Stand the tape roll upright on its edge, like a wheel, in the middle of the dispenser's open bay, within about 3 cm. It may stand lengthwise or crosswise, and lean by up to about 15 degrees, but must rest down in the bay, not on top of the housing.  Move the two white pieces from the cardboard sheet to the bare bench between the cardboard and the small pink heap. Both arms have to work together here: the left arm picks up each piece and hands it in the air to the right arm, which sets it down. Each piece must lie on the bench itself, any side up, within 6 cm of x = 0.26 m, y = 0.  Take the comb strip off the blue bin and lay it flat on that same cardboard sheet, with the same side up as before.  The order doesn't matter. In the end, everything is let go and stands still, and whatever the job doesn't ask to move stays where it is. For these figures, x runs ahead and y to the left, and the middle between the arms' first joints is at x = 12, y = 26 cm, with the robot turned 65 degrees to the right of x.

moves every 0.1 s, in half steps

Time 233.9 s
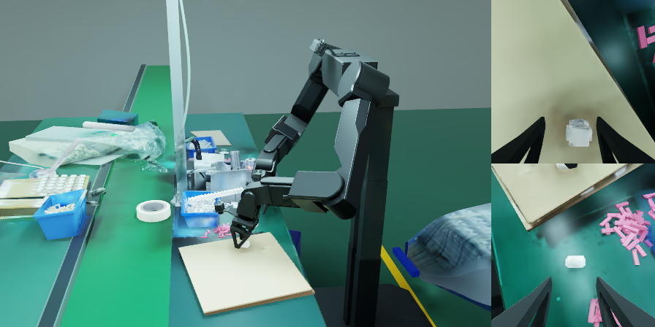C520 R510712690481576438404500529048e539662794 L496715640478597505528501596054e559644586

R502498504 L519514510
L519512510
L513508507
L506502505
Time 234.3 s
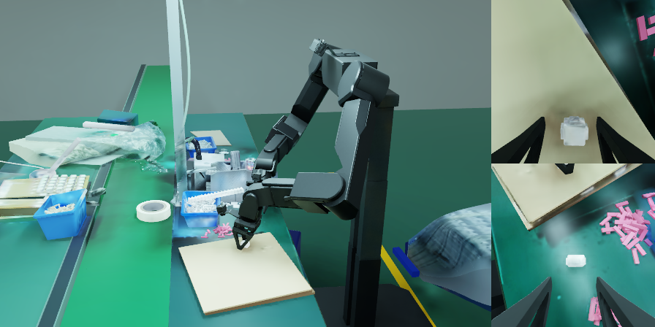C520 R511711690481576438404500529048e539662794 L498716640480598506528500596054e559645586

hold
hold
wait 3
L498500500500502500461
L498500500498502500461
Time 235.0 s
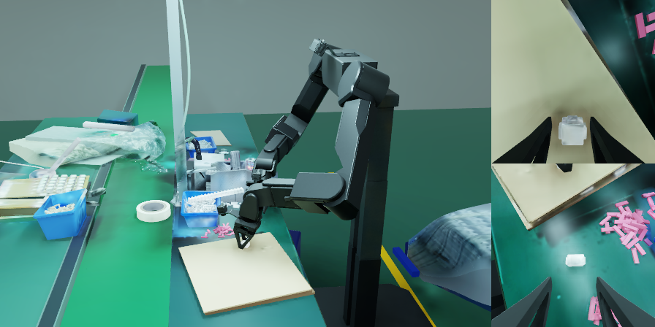C520 R510711690481576438404500529048e539662794 L499717641480598506529500596033e560645586

L498500500498500500475
L498498502500500500490
L496498500500500502490
L496498498500500502490
R500498500 L498486498
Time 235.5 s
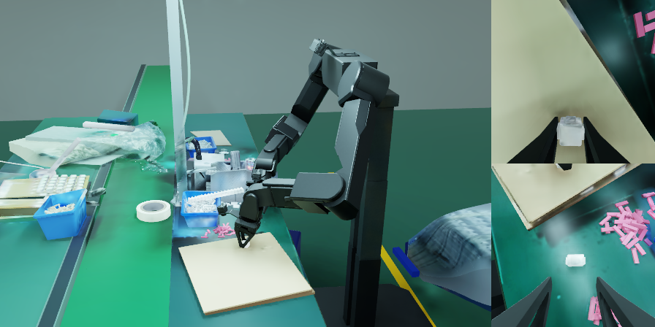C520 R510711690481576438404500529048e540662795 L499717641480598506529500596026e560645586

R500496500498500500500 L498472498
R500490500494500501500 L498446500
R502488500494500501500 L496424504504500502490
R504490500 L488426499504502504490
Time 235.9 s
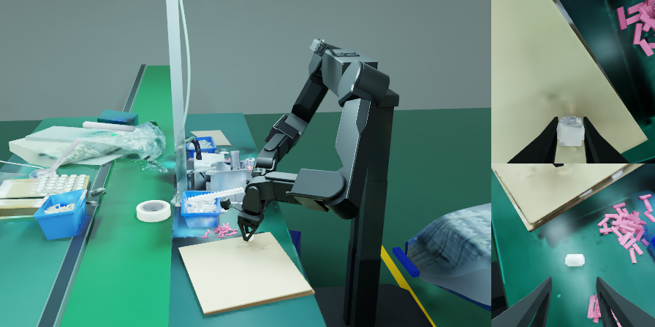C520 R511710691481575436404500529048e540662796 L502710643484598507530498595026e560643585

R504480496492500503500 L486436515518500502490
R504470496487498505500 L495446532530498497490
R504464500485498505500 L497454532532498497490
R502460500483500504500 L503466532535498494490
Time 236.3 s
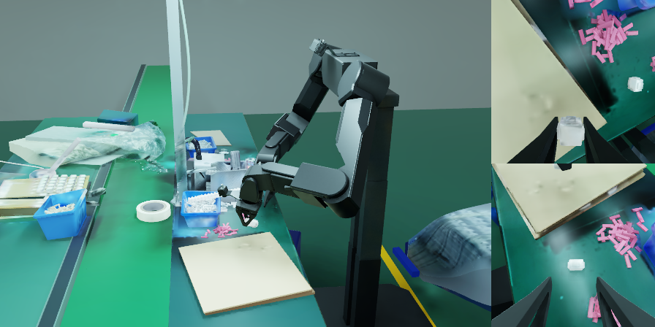C520 R511704690479568430404500529048e542661798 L502701651488595528529476593026e561641583

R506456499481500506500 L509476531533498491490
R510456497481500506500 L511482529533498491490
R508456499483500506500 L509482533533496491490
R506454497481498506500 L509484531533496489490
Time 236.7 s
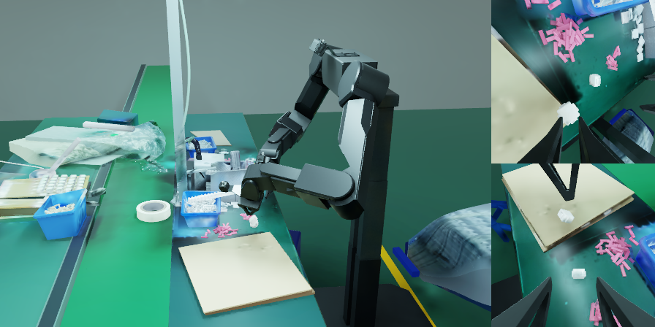C520 R512695690476558422404500529048e544660802 L505696659495586551527452583015e564643583

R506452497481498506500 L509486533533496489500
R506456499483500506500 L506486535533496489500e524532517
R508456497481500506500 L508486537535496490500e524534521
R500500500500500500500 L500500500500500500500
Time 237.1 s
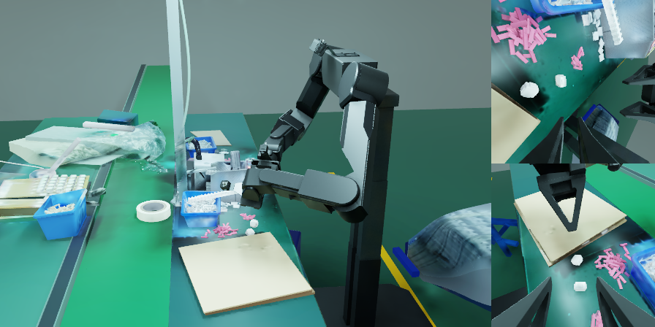C520 R513688690475548416404501529048e546659805 L507693667500573568523434571015e568648585

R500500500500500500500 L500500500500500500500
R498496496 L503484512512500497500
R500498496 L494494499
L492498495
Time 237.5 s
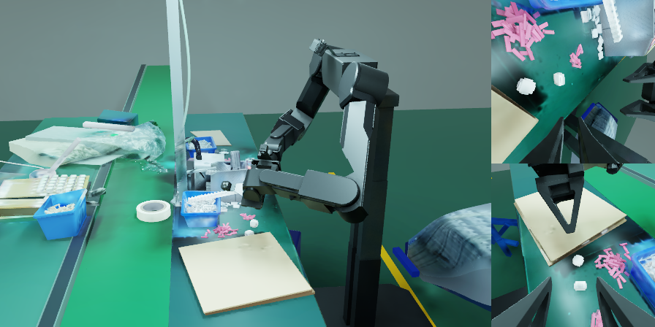C520 R513688690475547416404501529048e546659805 L508692668502572570523432569015e568648586

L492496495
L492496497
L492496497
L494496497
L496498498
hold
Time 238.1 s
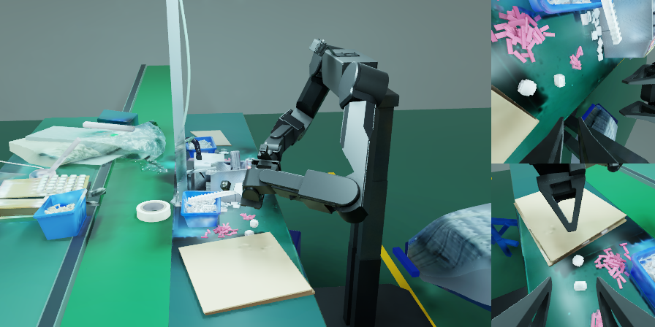C520 R513688690475547416404501529048e546659805 L508692668501571570523432569015e568648586

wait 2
L498502498496502502500
L498504500494504503500
L500508502487510509505
L498510502481514512505
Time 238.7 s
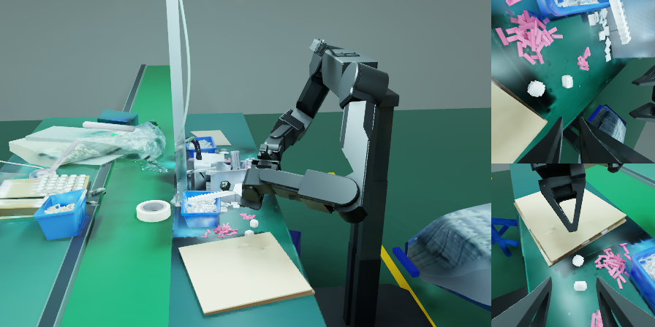C520 R513687690475547416404501529048e546659805 L507693666499575566526436573017e568648586

L497510508476518514507
L497510510474520515505
L498506516476522516507
L499508514476522516505
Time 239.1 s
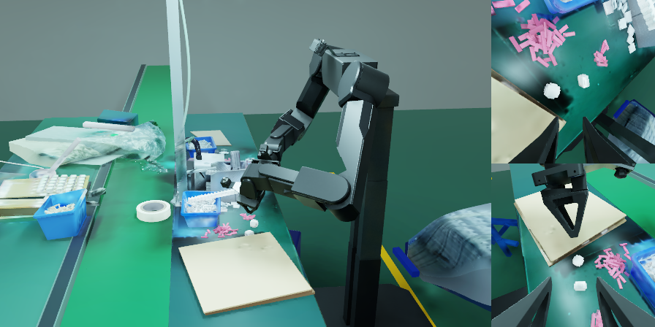C520 R513687690475547416404501529048e546659805 L506697665498586551540454579025e562647587

L499510512476520516507
L499510512474520515505
L501510514474522515507
L498508516476522516505
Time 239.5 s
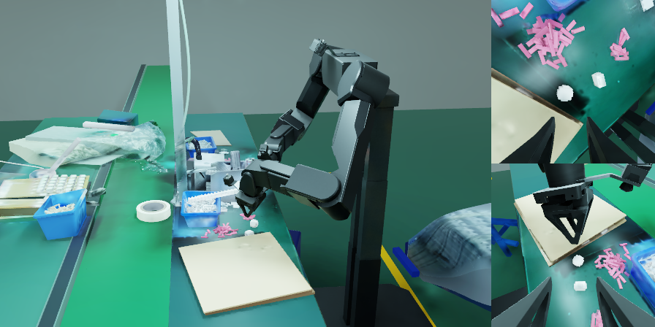C520 R513687690475547416404501529048e546659805 L504701665493594534554475580033e557646589

L499508512476522516507
L499510510474520515505
L499512512479516512506
L500514516487514509500e467490511
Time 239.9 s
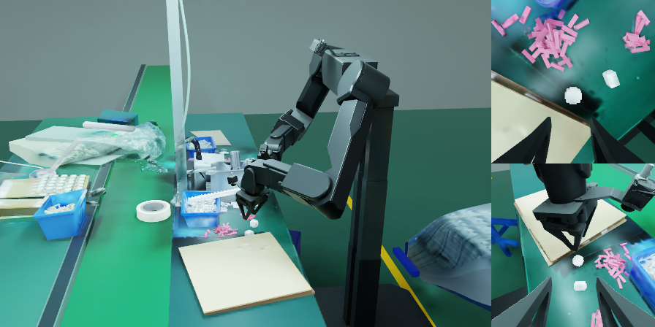C520 R513688690475547416404501529048e546659805 L504704667487598518566495575042e551647592

L497514508489510507500e471486507
L496508498491508505500
L498510498
L498516498
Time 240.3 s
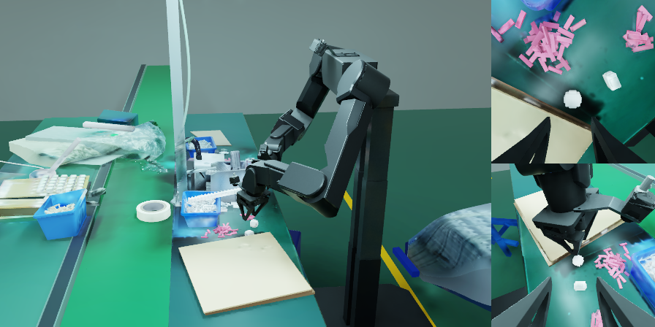C520 R513688690475547416404501529048e546659805 L504705667484598515568500573043e549646593

L500520498
L502520500
L504514500
L504508500e490494501
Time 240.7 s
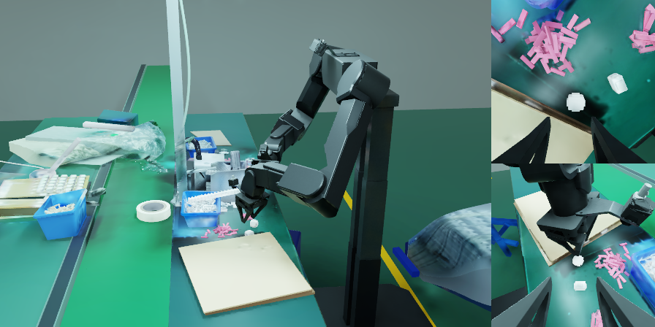C520 R513688690475547416404501529048e546659805 L503707667484598515568500573043e548646593

L504506500e490494501
L504504498
L494498495
L496498496
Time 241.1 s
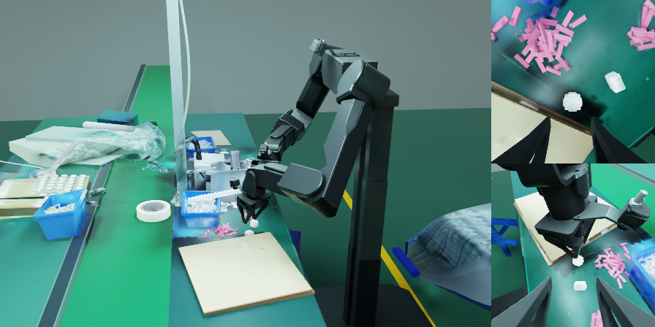C520 R513688690475547416404501529048e546659805 L504708668484598515569500572043e548646593

L498500498
hold
hold
hold
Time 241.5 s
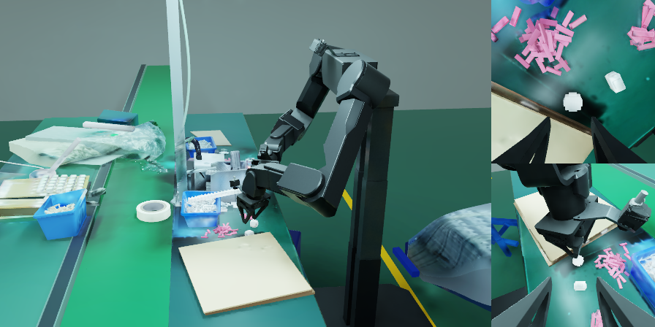C520 R513688690475547416404501529048e546659805 L504708668484598514569501572043e547645593

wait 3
L498506500
L498510500
L498522502
L499532506
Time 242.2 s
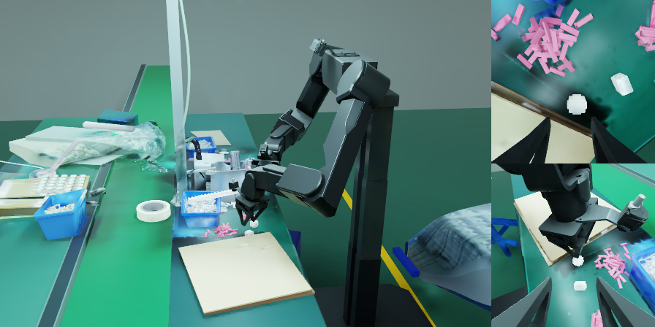C520 R513688690475547416404501529048e546659805 L503711667483598514568501573043e547646594

L503538510
L507538509
L507530507
L511528507500498496500
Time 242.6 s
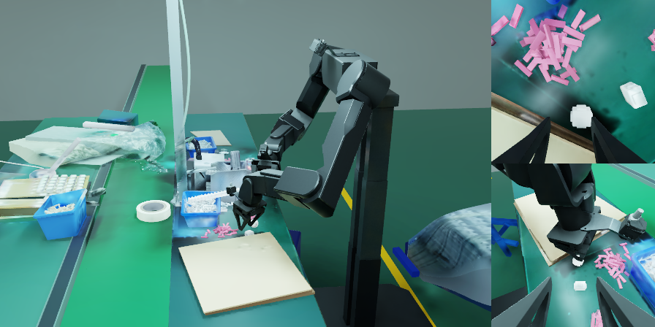C520 R513688690475547416404501529048e546659805 L500715667482598513568502573043e546647595

L515528510
L517528512
L517528508
L515524508
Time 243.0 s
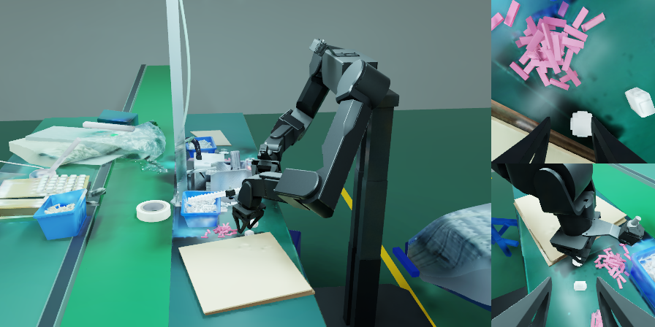C520 R513688690475547416404501529048e546659805 L500718667482598513567502574043e546648597

L517524508
L519524510
L519522510
L521520508
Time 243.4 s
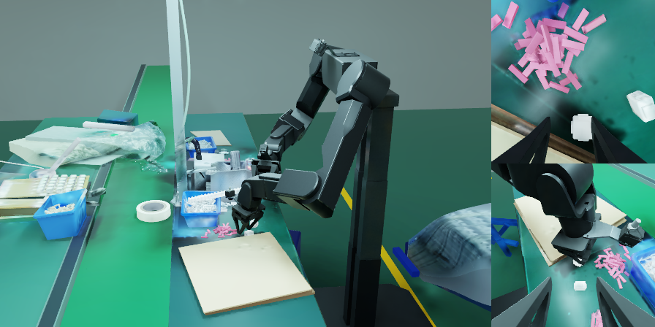C520 R513688690475547416404501529048e546659805 L499718668482597514567502574043e546648597

L521520506
L521520506
L521520506
L521520506
L522520504
L522520504
L522520504
L522520504
L522520504
L522520504
L522520504
L522516504
L522512502
L524502502
L524490501
L522488502
L516486504
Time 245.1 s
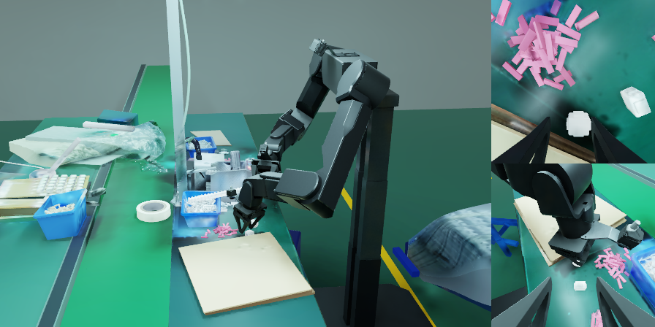C520 R513688690475547416404501529048e546659805 L501718669483598513568502573043e546648597

L510490499
L508492499
L506494501
L506494501
L506494499
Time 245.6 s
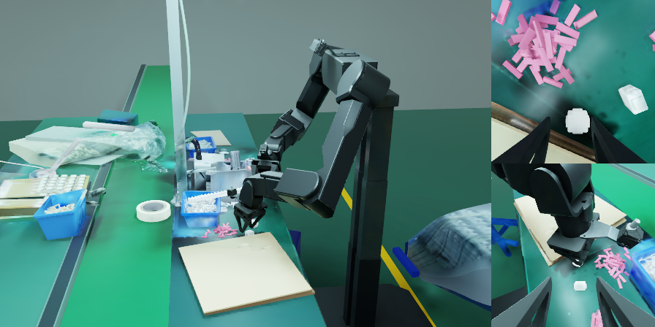C520 R513688690475547416404501529048e546659805 L501717668484598513568502573043e546648597

L506494501
L508498501
L506500501
hold
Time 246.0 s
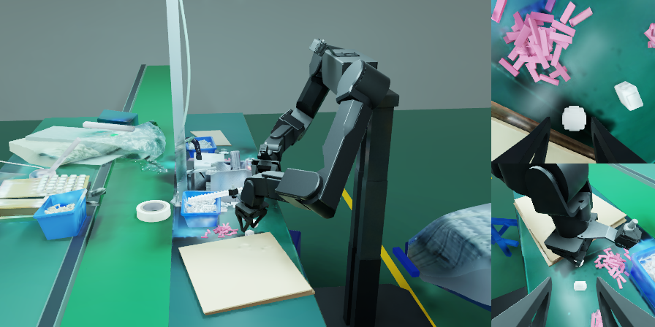C520 R513688690475547416404501529048e546659805 L503717669484598514568501573043e547648596

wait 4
L500502500
L500504500
L500508500
L500514500
L500516502
L500518502
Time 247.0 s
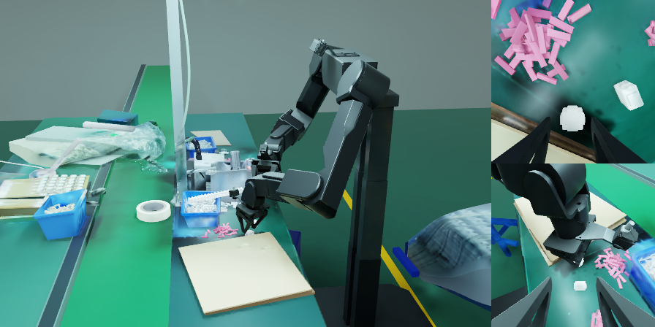C520 R513688690475547416404501529048e546659805 L503718669484598514568500573043e547649596

L500520500
L500520500
L500516502
L497512506
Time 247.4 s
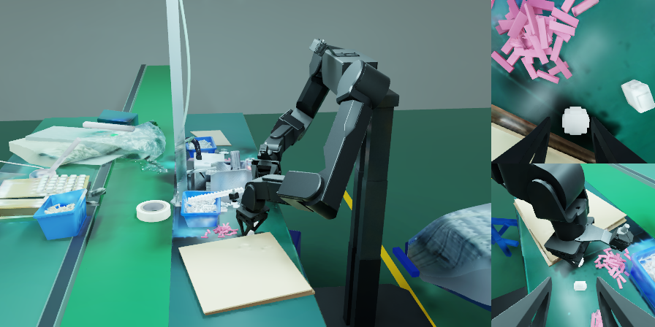C520 R513688690475547416404501529048e546659805 L503720667484598514567500574043e548649596

L497508508
L499508508
L499506506
L499506506
L497506506
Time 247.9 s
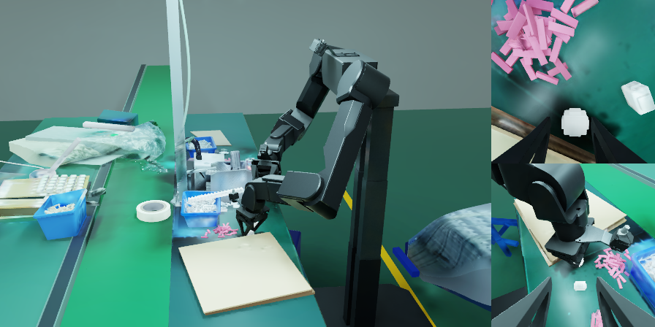C520 R513688690475547416404501529048e546659805 L503720668484598514567500574043e548649597

L497506506
L500504504
hold
hold
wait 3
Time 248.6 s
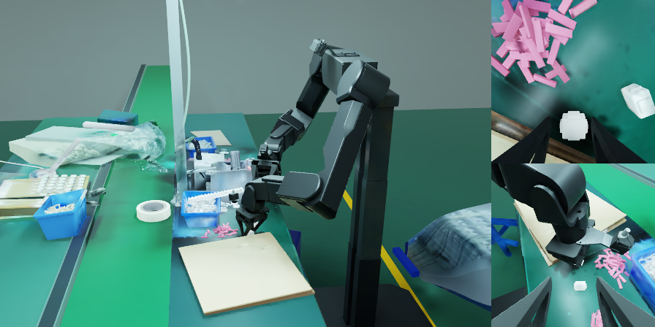C520 R513688690475547416404501529048e546659805 L503721668484598514568501574043e548650597

L500500500500500500472
L500500500500500500472
L500500500500500500484
L500500500500500500489
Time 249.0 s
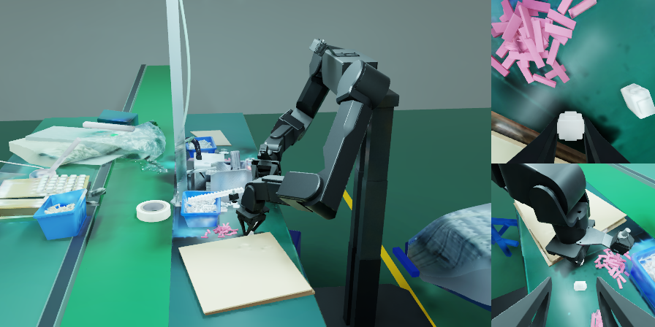C520 R513688690475547416404501529048e546659805 L503721668484598514568501574027e548650597

L500500500500500500489
L500500500500500500489
L500486500
L500472500
L498444502502500500490
L495420506506498501490
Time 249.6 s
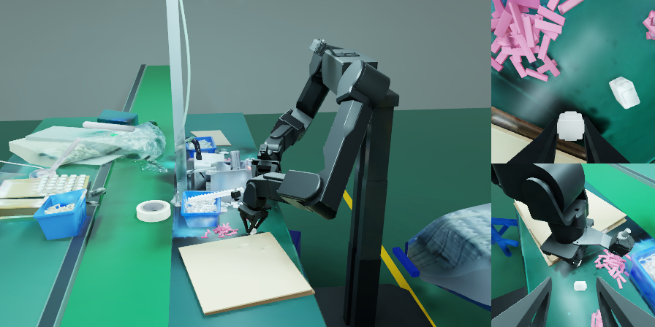C520 R513688690475547416404501529048e546659805 L506719669487598513568500573027e548650597

L490418501508498501490
L478426500518492498490
L484440502529486491490
L488452499531484489490
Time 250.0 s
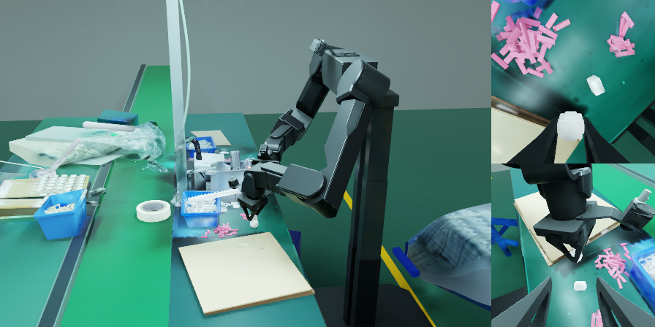C520 R513688690475547416404501529048e546659805 L506708672493597525564485575027e548647594

L492460497532484487490
L500468500530484485490
L504474498530484485490
R498500500 L502472498530484485490
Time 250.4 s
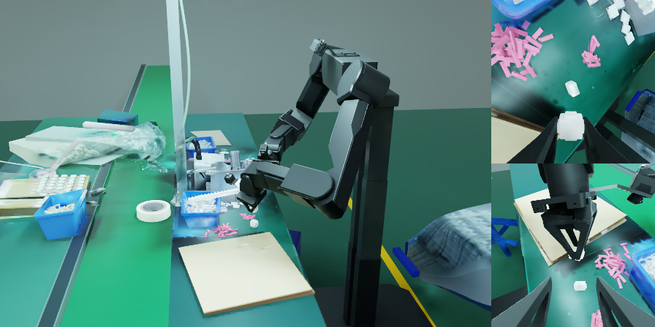C520 R513688690475547416404501529048e546659805 L507701675501588547554460574027e553646590

R498498498 L501474494528484483490
R499498494498500502500 L499476494530482483490
R499496492 L497476494530482483490
R497496490496500502500 L499478492528482483490
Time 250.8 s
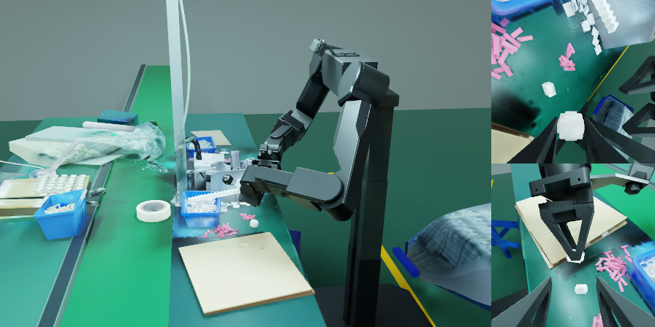C520 R513687688475546415404501529048e546659804 L509694678507572569538434565027e559648589

R495494487496500502500 L497478494528482483490e538516498
R493496485496500504500 L501480492526484483490e538518500
R493496487 L498482496524486484490
R493498491498500502500 L498484498519490490490
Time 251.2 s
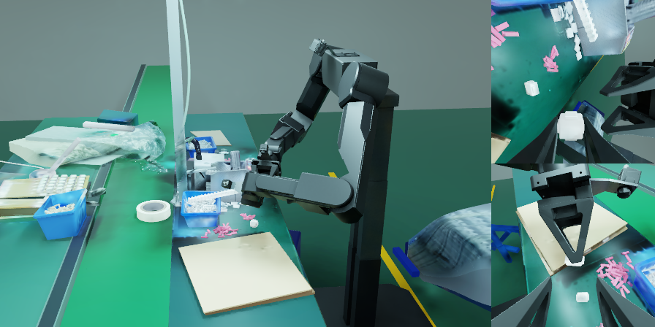C520 R513686686474543413404501529048e546660802 L510691678507558581524420555027e565650588

R495496493 L496484498517490492490
R492496495498500502500 L500486500517490490490
R495496493 L498484502517490490490
R492498495498500502500 L496486502515492493490
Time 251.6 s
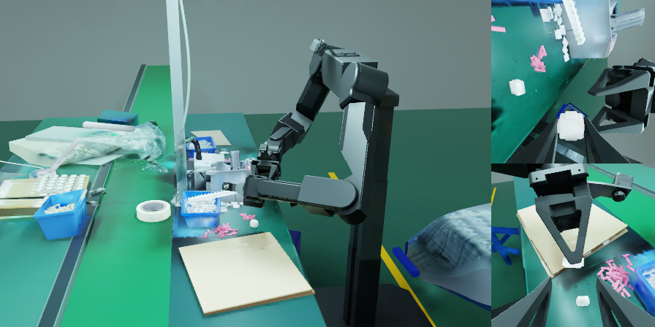C520 R513685684474541413404501529048e546661801 L510688678507548588516413546027e568651589

R494496495 L496488500513494495490
R494498499 L496492498506496497490
R494498499 L494496495
R496500502 L494496497
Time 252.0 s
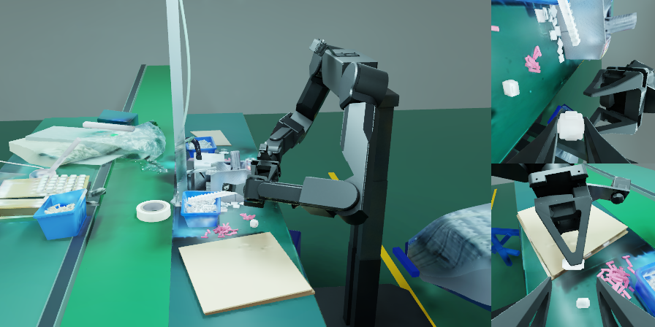C520 R513685684474540412404501529048e546661801 L511687679507544590513411543027e569652589

R496500502 L494494497
L494494497
L496496498
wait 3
R497502492
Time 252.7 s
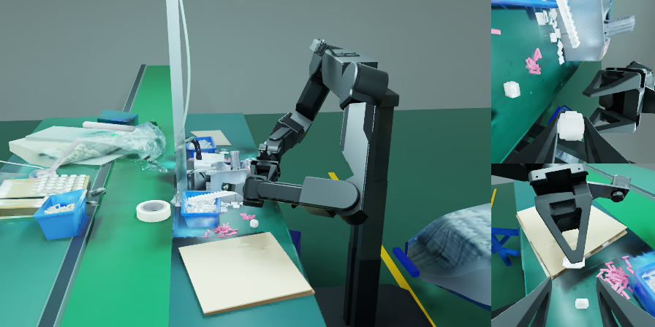C520 R512685684474540412404501529048e545661801 L510687678506544590514411543027e569652589

R494506483
R493508473
R497508472
R500510478
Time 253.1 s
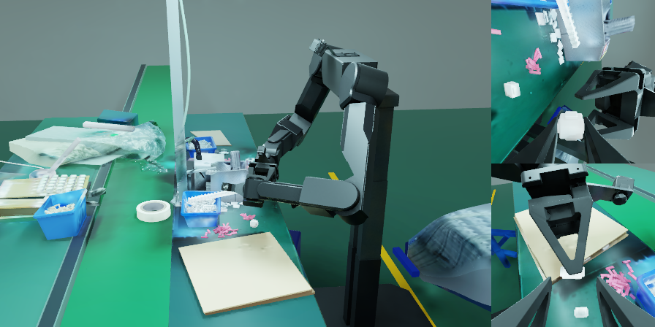C520 R511686680474540412404501529048e544663797 L510687678506544590514411543027e569652589

R500508482
R499506488
R499504486
R500504484
